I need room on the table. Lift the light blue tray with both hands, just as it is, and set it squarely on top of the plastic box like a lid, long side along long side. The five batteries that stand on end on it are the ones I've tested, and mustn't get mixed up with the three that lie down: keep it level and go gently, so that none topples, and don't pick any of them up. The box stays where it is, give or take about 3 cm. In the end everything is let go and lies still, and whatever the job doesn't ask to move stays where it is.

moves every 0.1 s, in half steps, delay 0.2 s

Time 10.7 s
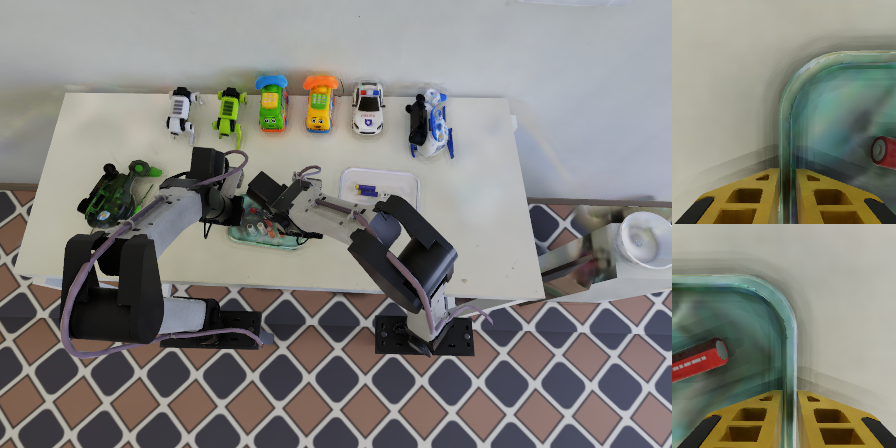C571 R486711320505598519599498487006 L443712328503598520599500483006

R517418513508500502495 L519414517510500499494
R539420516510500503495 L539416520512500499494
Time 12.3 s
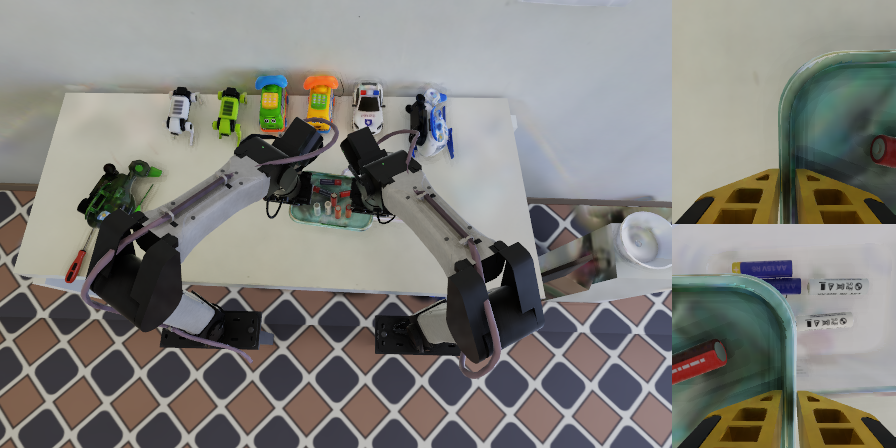C571 R528692326505598519599497487006 L485692333503597523599501483006

R564500504504492502495 L560500504500492502494
R556500503506492502495 L554500505502492502494
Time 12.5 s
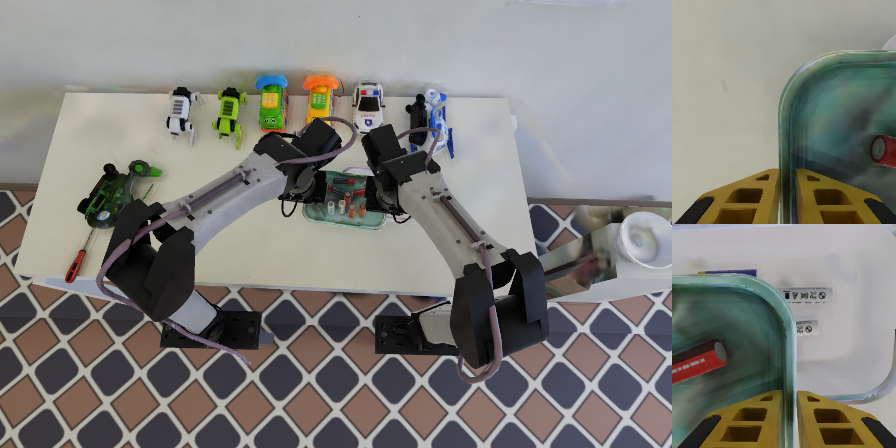C571 R535692327505598519599497488006 L492692334503597523599500484006

R534500500506492502495 L532500502502492502494
R526498500506492502495 L524500501502492502494
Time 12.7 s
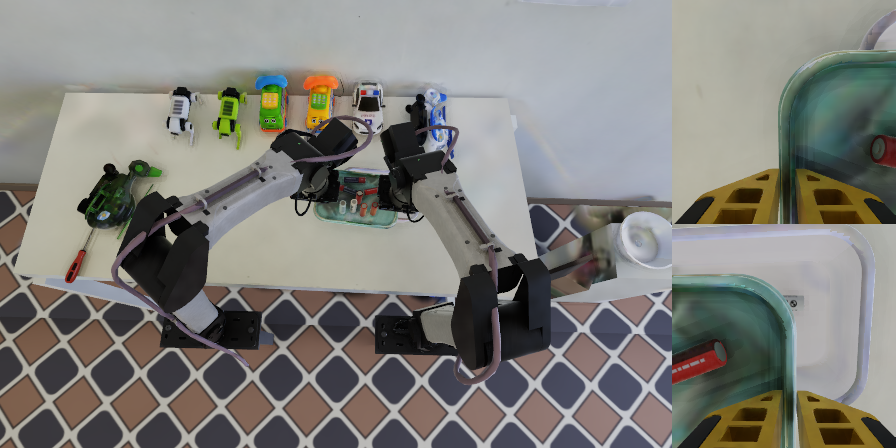C571 R540692328505598519599497489006 L497692334503597523599501484006

R524498499506494502495 L522500503500494502494
R524498499504496502495 L524502503
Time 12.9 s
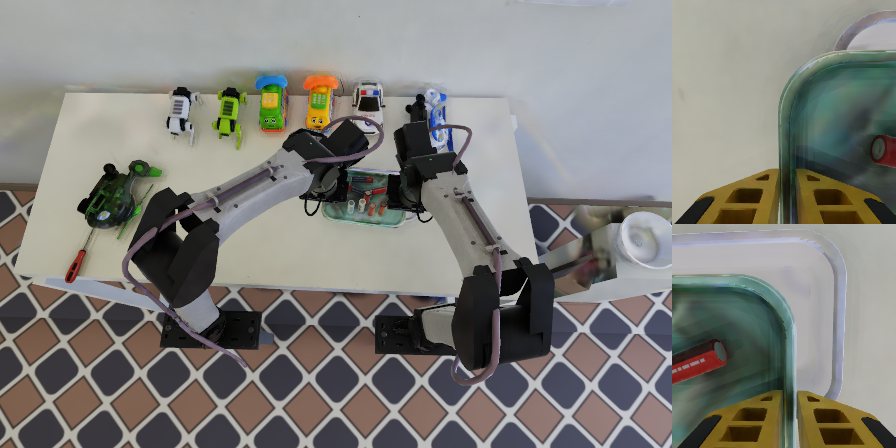C571 R543692328504598519599498490006 L500692334502597523599501485006

R520498499504496500495 L520502503
R514498499506494500495 L516502501
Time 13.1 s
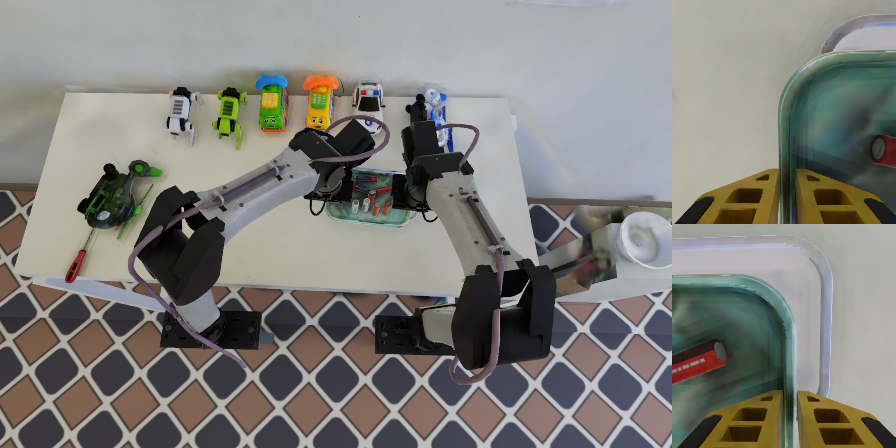C571 R546692328504598519599498490006 L502692334502597523599501485006

R510498499506496502495 L510502503
R510498499506496502495 L510502503
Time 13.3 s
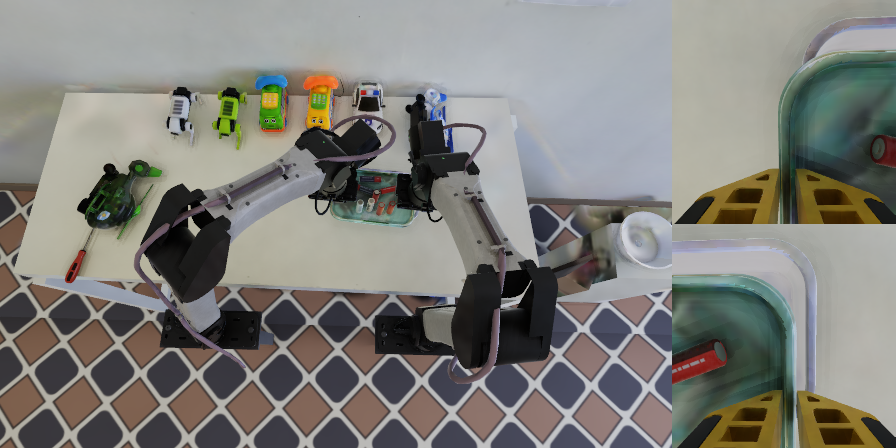C571 R548692328504598519599498490006 L504692334502597523599501485006

R510498499504496502495 L512502503
R510498499504496502495 L512500503
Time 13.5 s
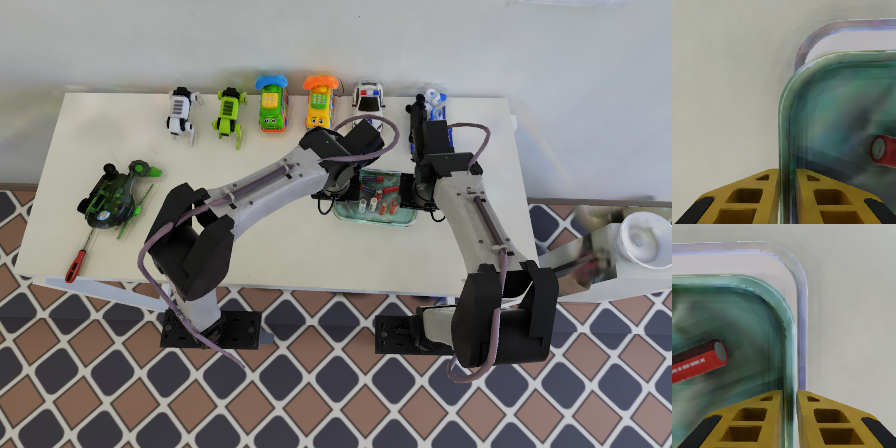C571 R549692329504598519599498490006 L505692334503597523599501486006

R504498500506496502495 L506502502
R498498500506496502495
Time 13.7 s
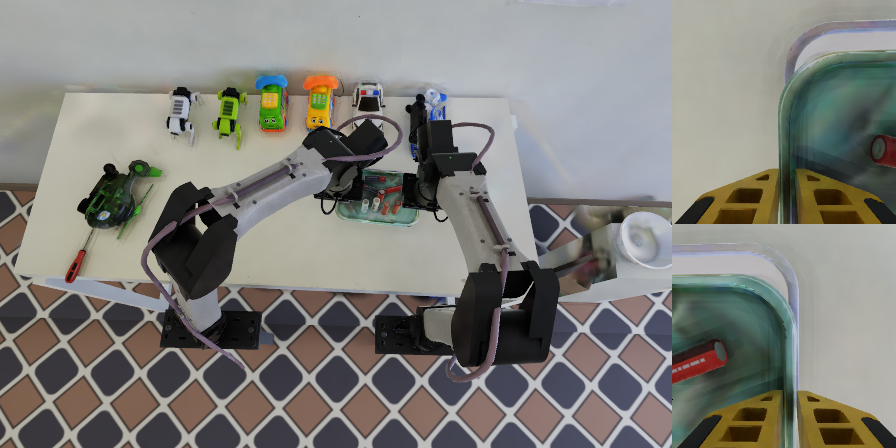C571 R550692329504598519599498490006 L507692334503597523599501486006

R496498498506496502495
R494498498506496502495
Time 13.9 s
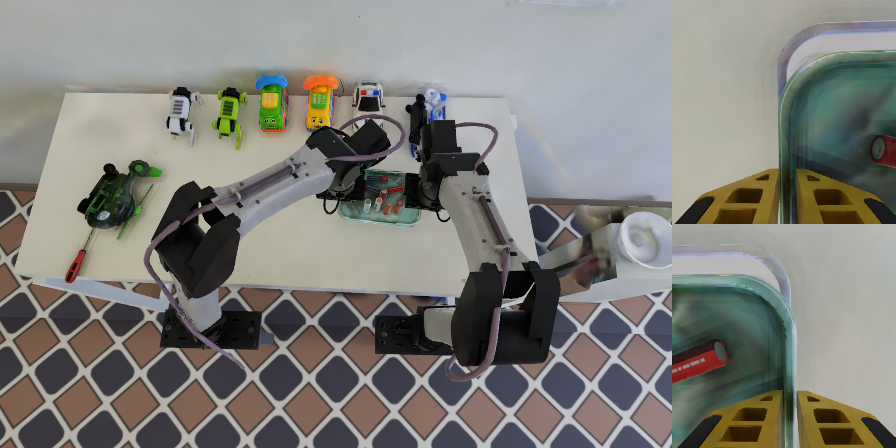C571 R551692329504598519600498490006 L507692334503597523599501486006

R494498498506496502495 L496502502
R496498498
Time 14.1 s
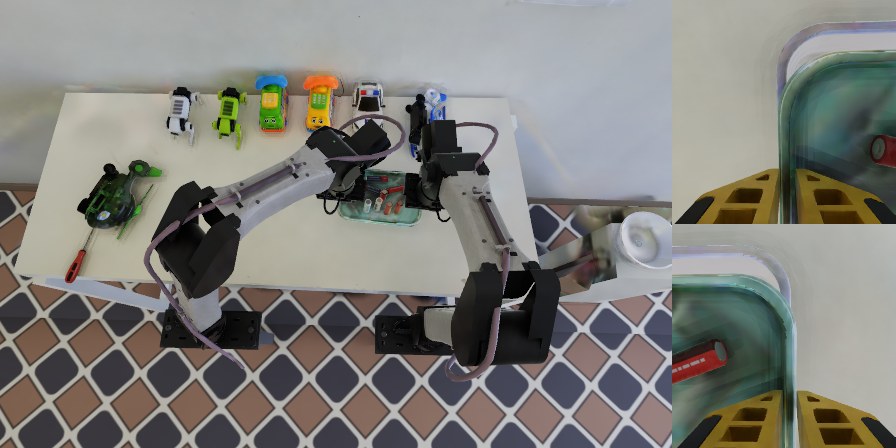C571 R551692329504598520600498491006 L507692334502597523599501486006

R496498498
R496498498
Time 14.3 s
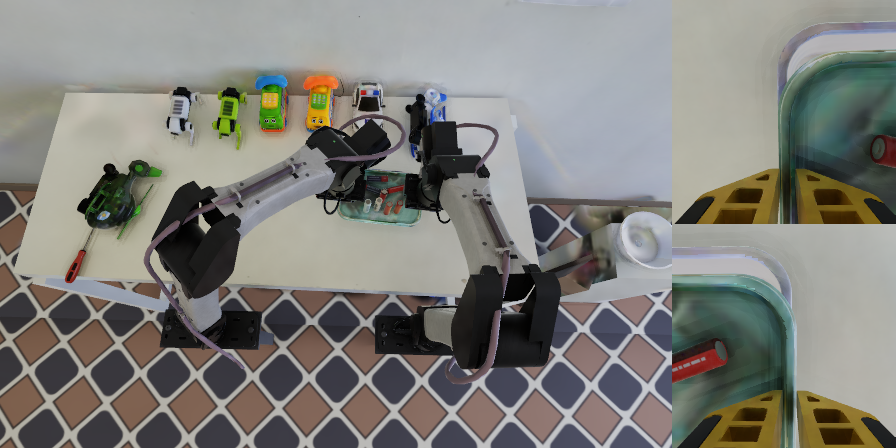C571 R551692329503598521600498491006 L507692334502597523599501486006

R496498500 L498502502
R496498500 L496502502
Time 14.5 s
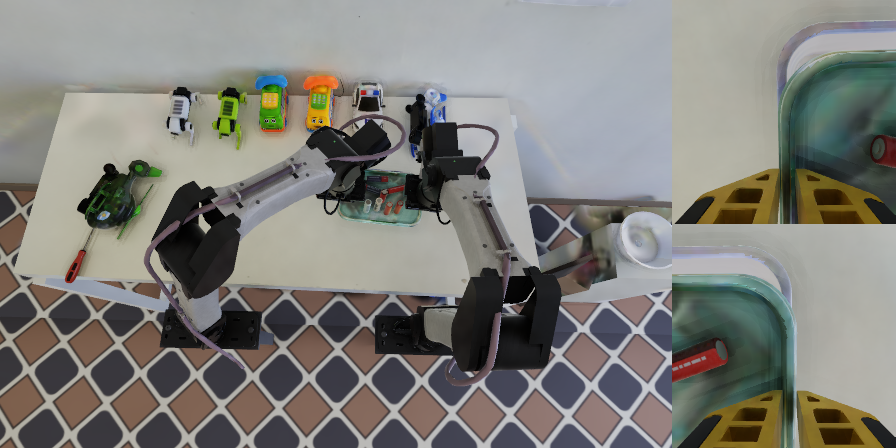C571 R551692329503598522600499491006 L507692334502597522599501486006

R496498500 L496502502
L496502502
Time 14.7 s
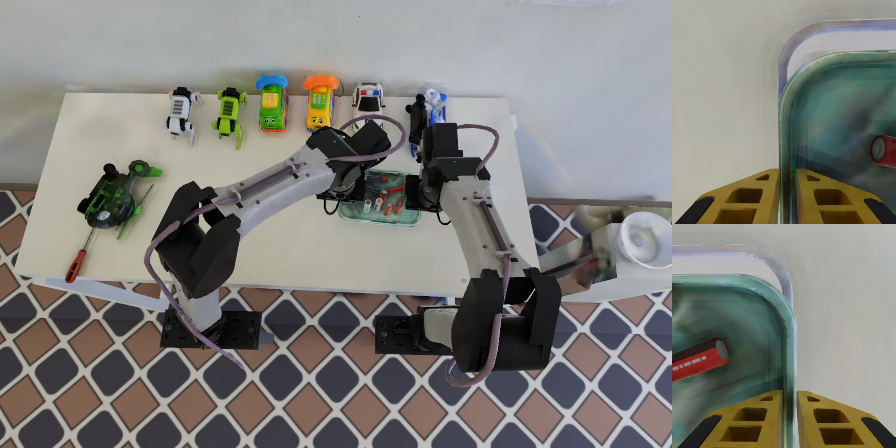C571 R551692328503598522600499492006 L507692334502597522599501486006

L496502502
L496502502
L496502502
L496502502
L498502502
L496502502
L496502502
L498502502
L498502502
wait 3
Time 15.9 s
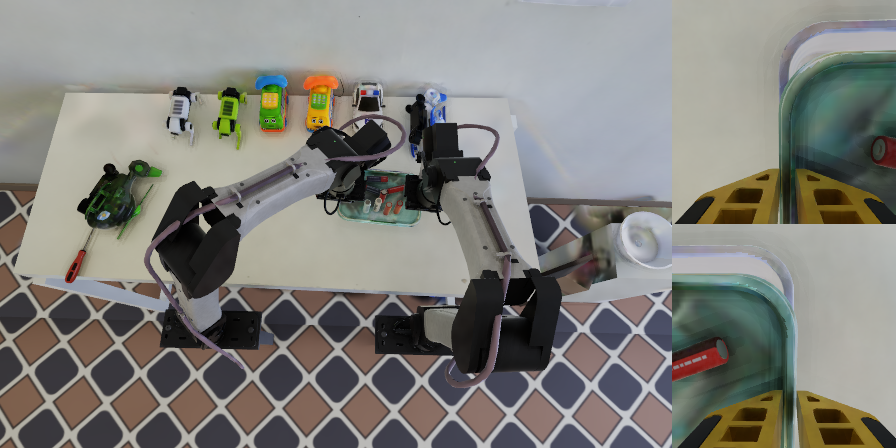C571 R550692329503597522600499492006 L507692334502597523599502487006

hold
R502502506 L500502504
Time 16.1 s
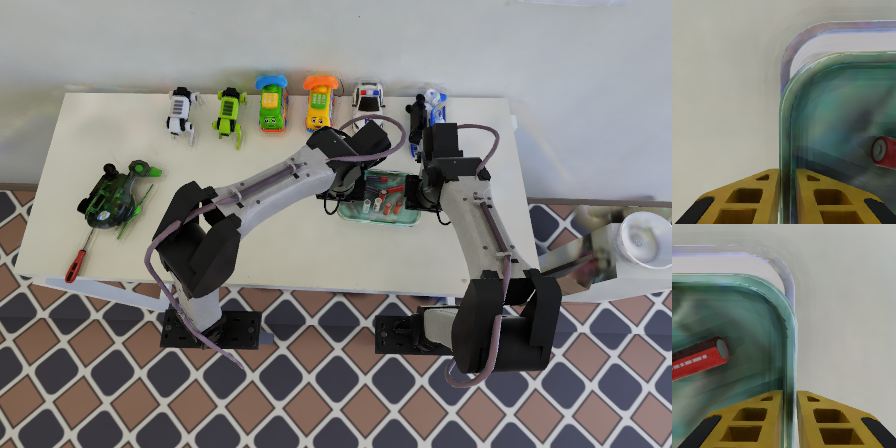C571 R550692329503597522600499492006 L507692334501597523599502487006

R501502510 L501504510
R501508520 L503508518500498500494
R502512528 L503510524
R502512526 L501508520
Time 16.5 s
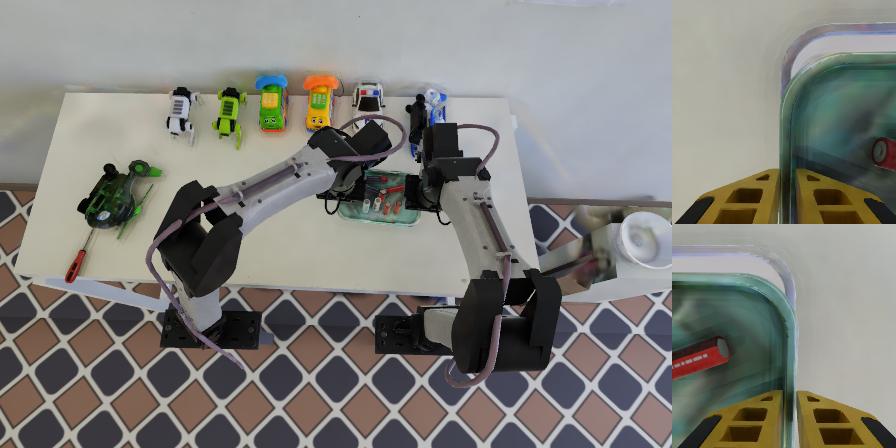C571 R551692329503597523600499492006 L507693335500597523599503487006

R501512524 L501508516
R502508526 L503506518
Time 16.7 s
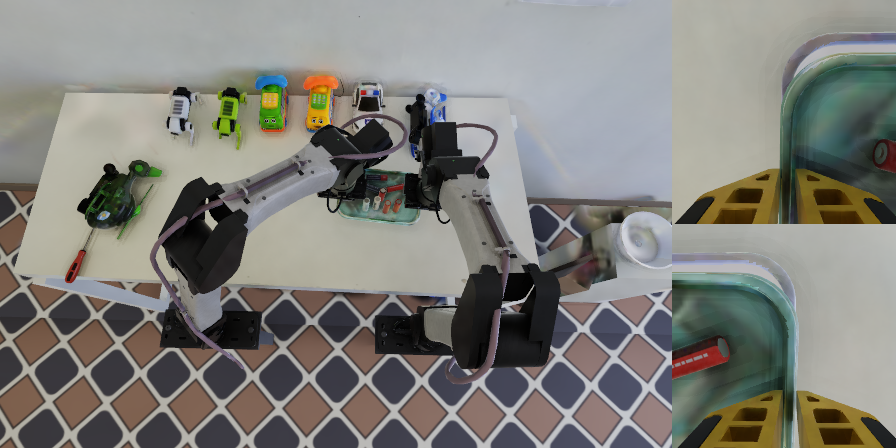C571 R550694330503598522600499492006 L507695336499597523599504488006

R502508526 L503506518
R503512520 L503508512
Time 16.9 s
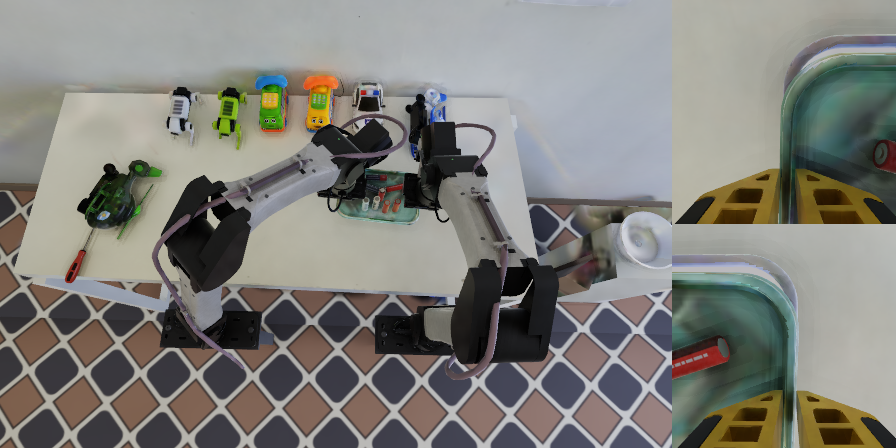C571 R550694331502597522600499492006 L507695337499597523599504488006

R503512518 L503508510
R503514514 L504510508
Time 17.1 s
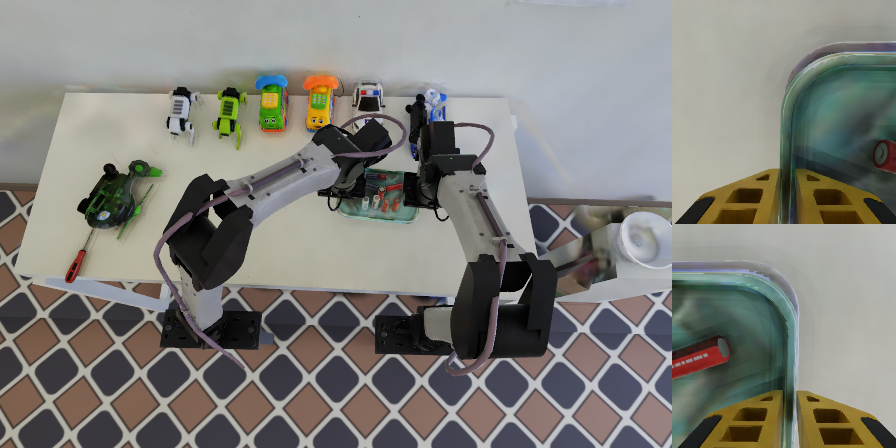C571 R550695332502597522600499492006 L507696338498597523599504488006

R503516510 L504514502
R504518504 L504514498496502494494
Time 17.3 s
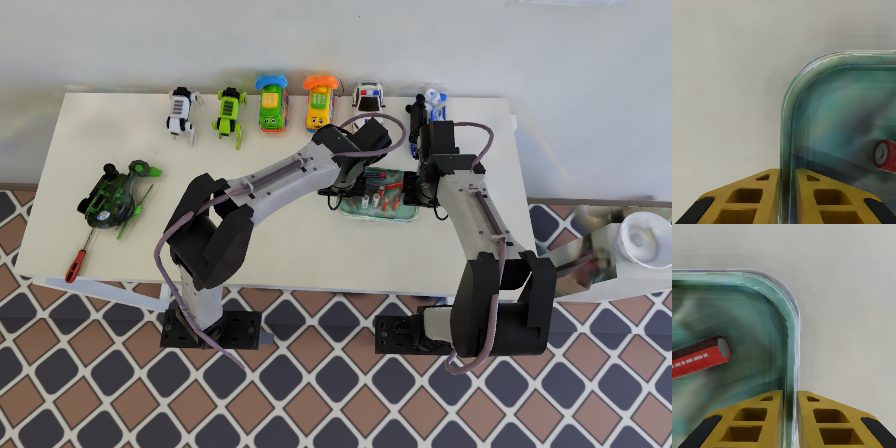C571 R550695333503597524600499492006 L507696339498597524599504489006

R502520502 L502516496496502496494
R502520500494500500495 L500514494494502496494
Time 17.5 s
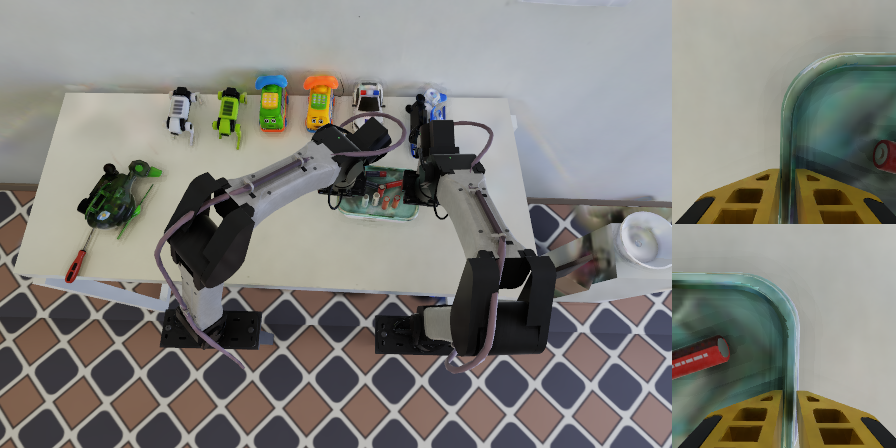C571 R551695334503597524600499492006 L507696340499597525599504489006

R502518498494500500495 L500514492494502496494
R502518498494500500495 L500514492494502496494
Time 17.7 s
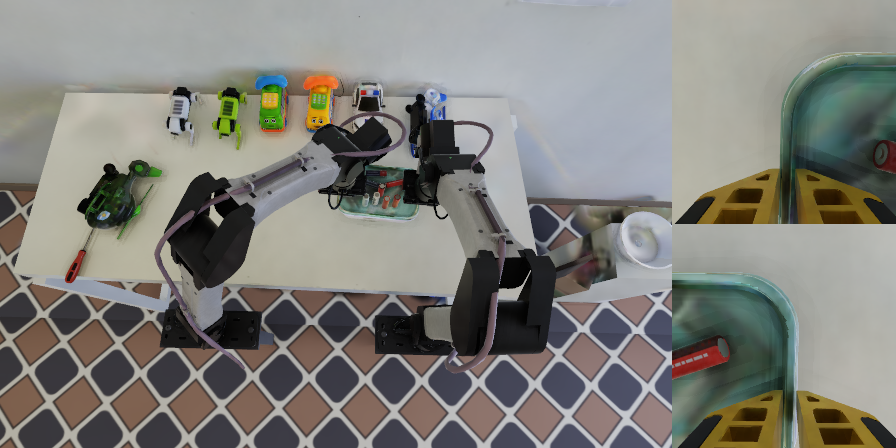C571 R551696334503597525600499492006 L507697340499597525599504489006

R502518498494500500495 L500512492494502496494
R500516498494500500495 L498510492494502498494
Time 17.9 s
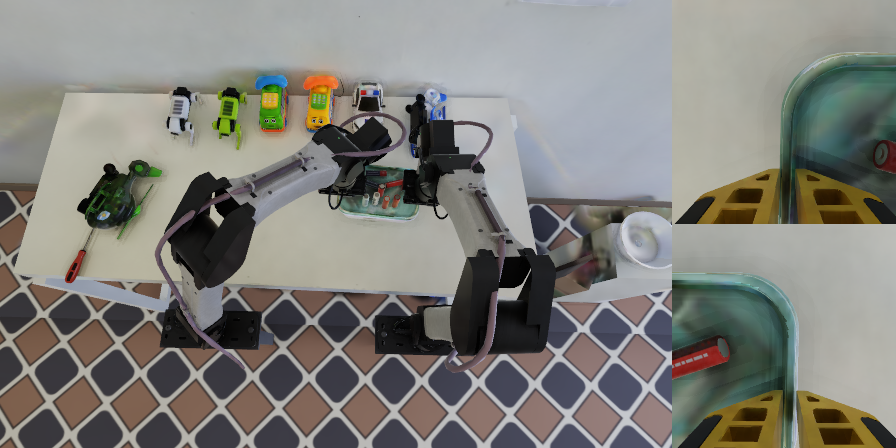C571 R551696334504597525600498492006 L507697340499597525599504489006

R500514498 L500506492
R500510498 L502504492
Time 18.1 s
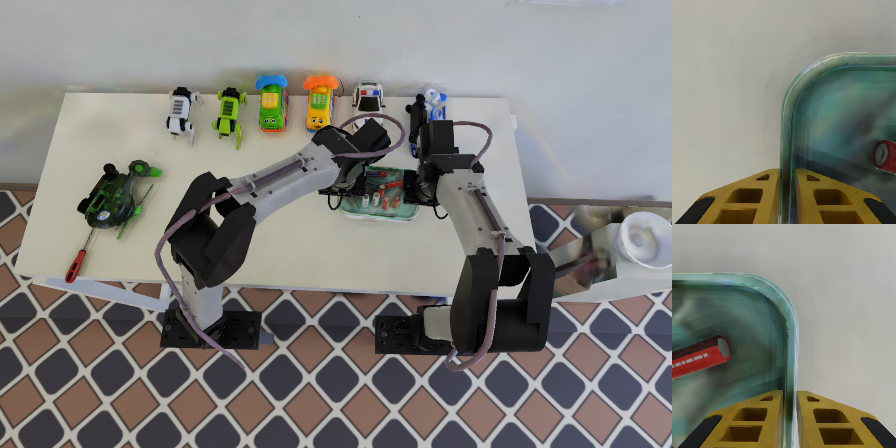C571 R551697334503597524600499493006 L507698340499597525599504489006

R500510498 L502502492
R502506498 L502502494
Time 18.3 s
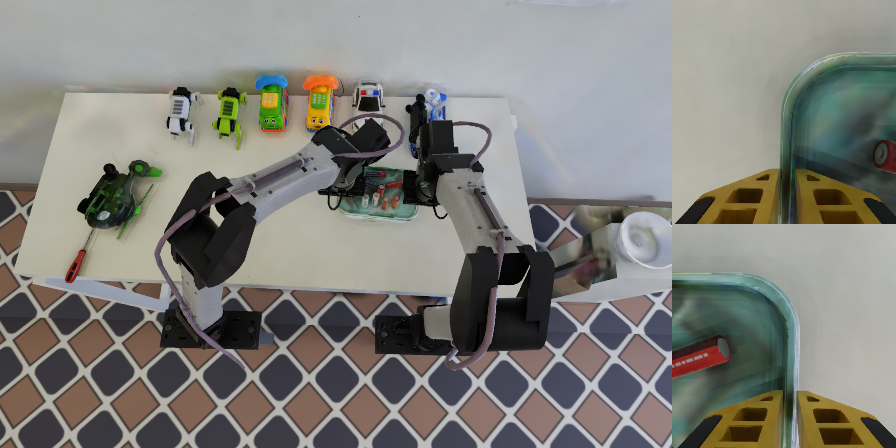C571 R550697334503597523600499493006 L507698340499597525599504489006

R502506498 L502502494
R502504498 L502502494
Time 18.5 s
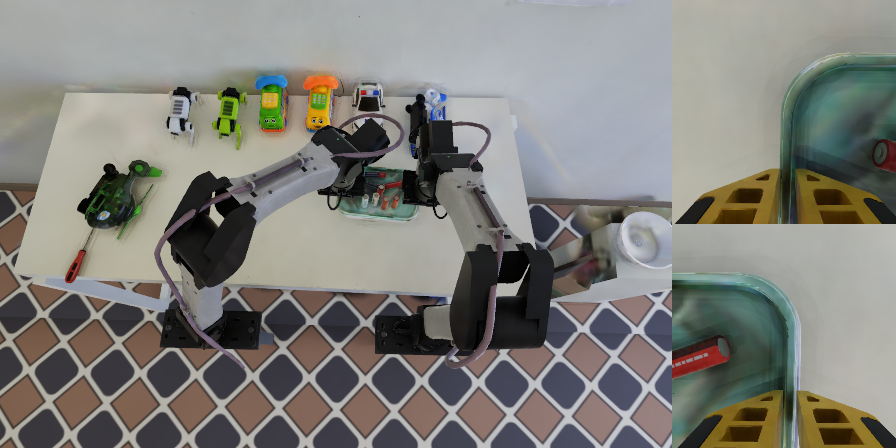C571 R550697334503597523600499493006 L507698340499597525599504489006

R502504498 L502502494
L502502494
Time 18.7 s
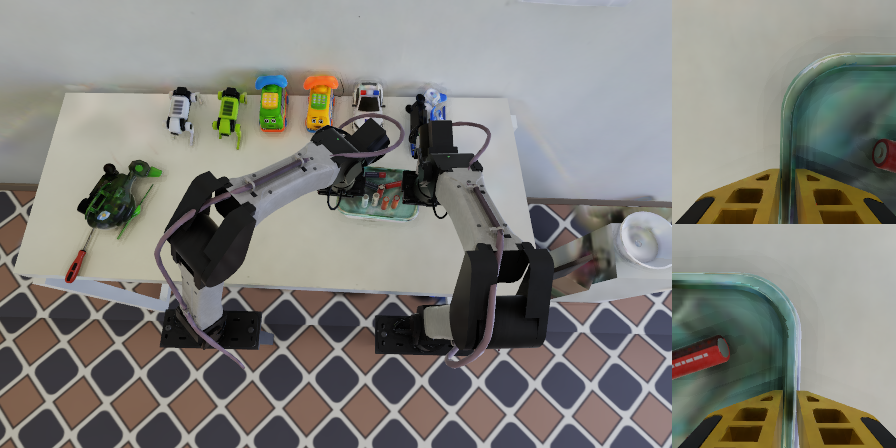C571 R550697334503597523600499493006 L507698340499597525599503489006

L502502494
R502502498498500500514 L502502494496500498514
R502500498498500500506 L502500494496500498506
R502500500500500500519 L502500494498500498518
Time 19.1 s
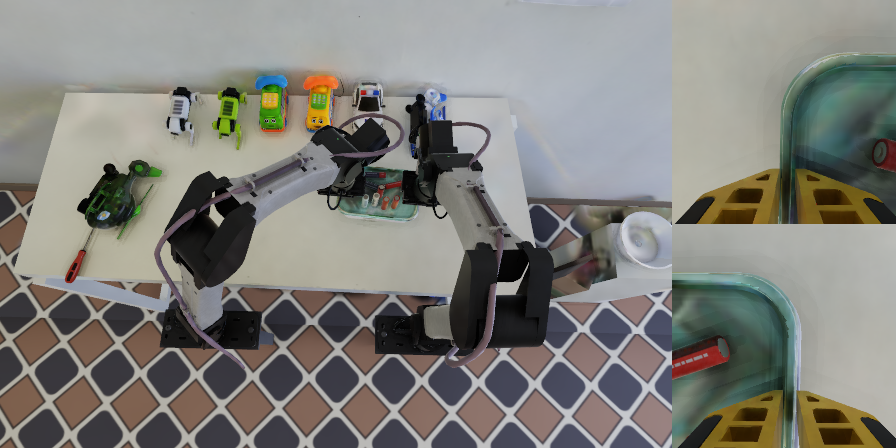C571 R550698334503597522600499493008 L507698340500597524599503489008

R502494500502500500512 L506498494500502498512
R500492502502500500508 L506496492500502498508
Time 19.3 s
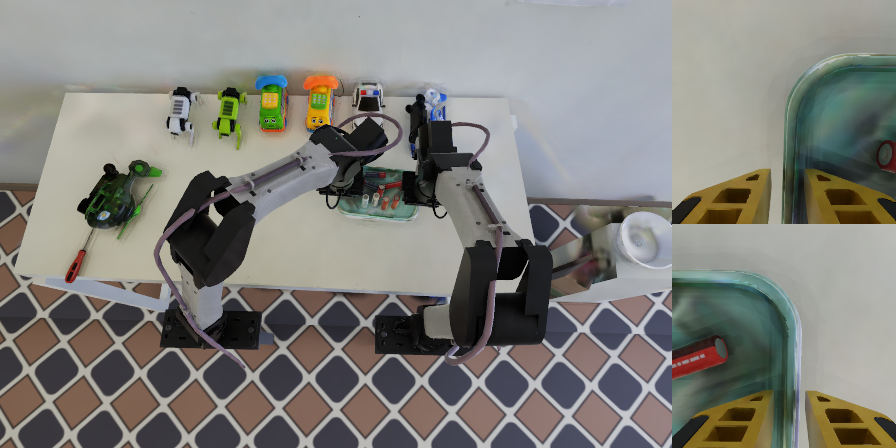C571 R551698334503598522600498493019 L507698340500597524599503489019

R498490502 L509494490
R498482504508500502500 L508486492502502496500
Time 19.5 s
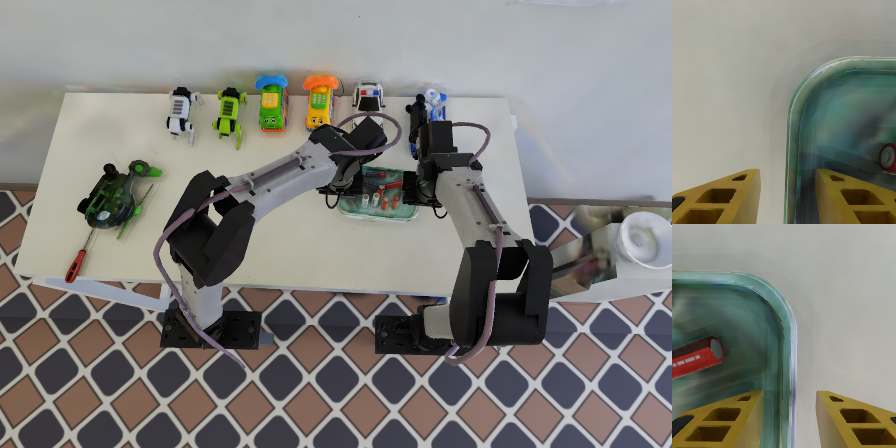C571 R551698334503598522600498493026 L506698340500597524599503490026

R498472506512500501500 L510476493502502494500
R498452508518500501500 L510456493507504490500
R497434510526500502500 L512436495511504487500
R496412500522500501500 L511406487511502487500
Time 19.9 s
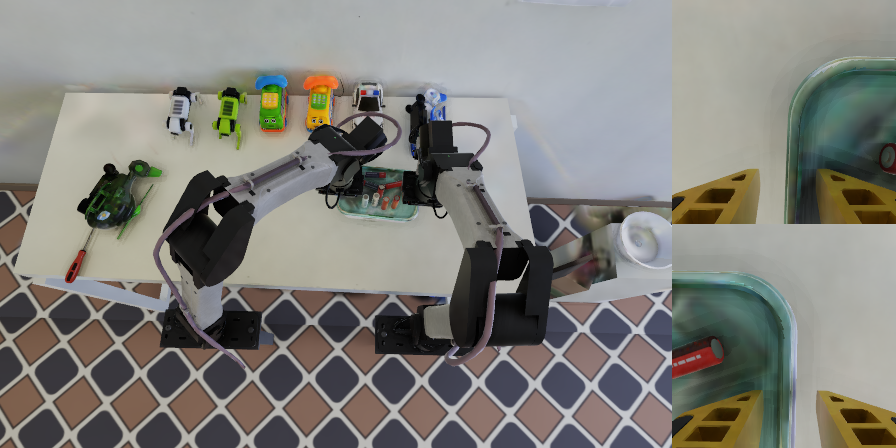C571 R551697334503597523600498493027 L506698340500597524599502490027

R495400490516500501500 L511380483511502489500
R494392494514500501500 L517370483511502489500
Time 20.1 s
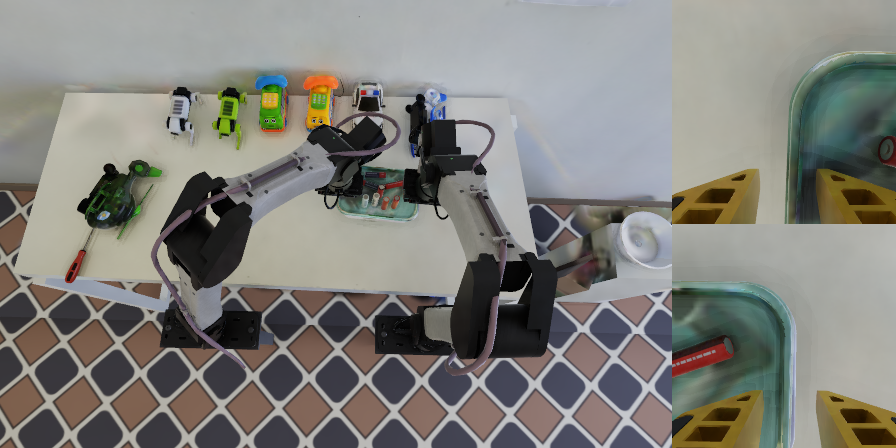C571 R551692333503596527600499493027 L506696339501597524599501490027

R495384510520500501500 L529364492515502485500
R497402512520500501500 L528384494515502485500
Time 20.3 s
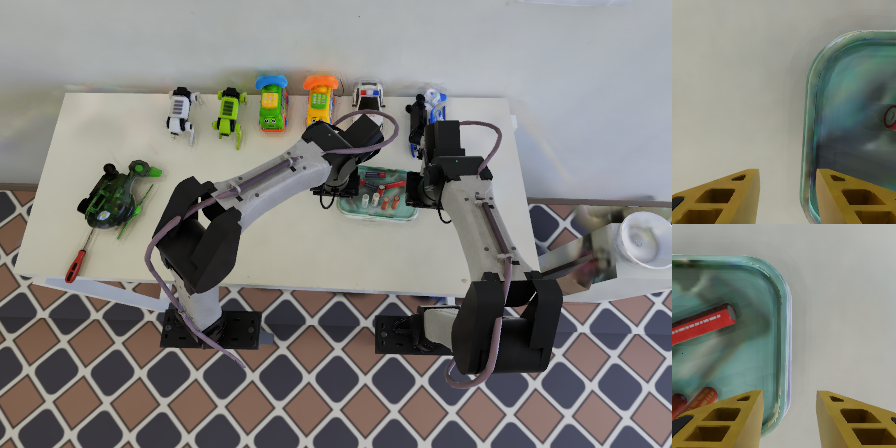C571 R551687329503597525600498493027 L503690337499598522599503490027

R495420512518500501500 L528402494515502485500
R495444512514500501500 L524426495513502487500
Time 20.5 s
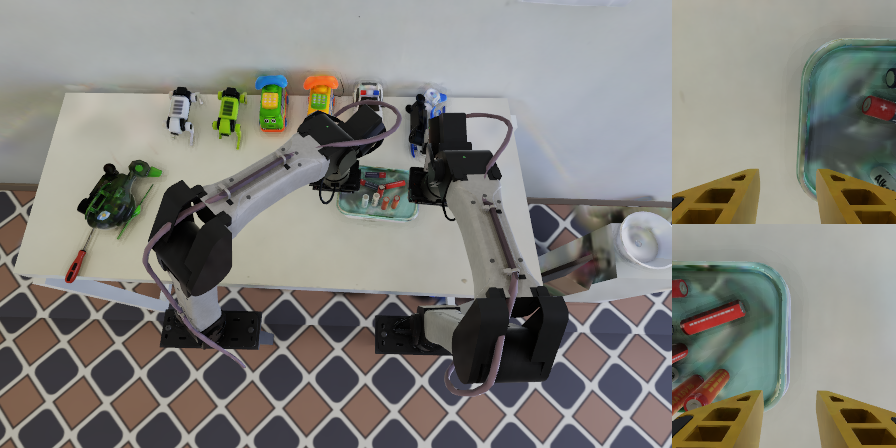C571 R551680329503596527600499493027 L504683336500597522599502489027

R495454514514502503500 L522438497513502489500
R495460514514500503500 L520442497513502489500
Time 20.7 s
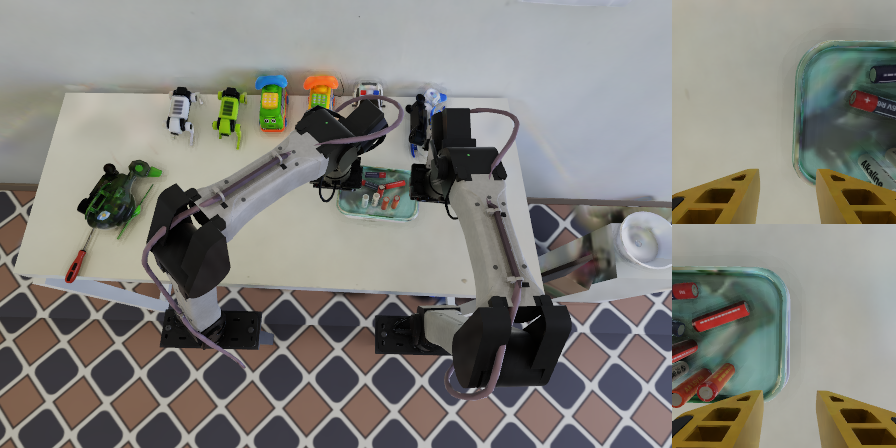C571 R551678329503596527600499493027 L505681336501597523599502489027

R495462512514500501500 L520444497513502489500
R495464514514500501500 L520444497513502489500
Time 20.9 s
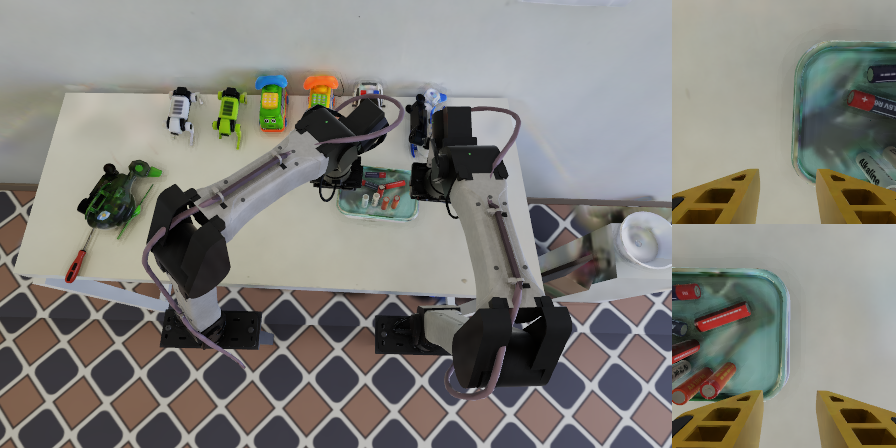C571 R551678329503596527600499493027 L505681336501597523599502489027

R495464512514502503500 L520444497513502489500
R495468510512500501500 L516452499511500491500
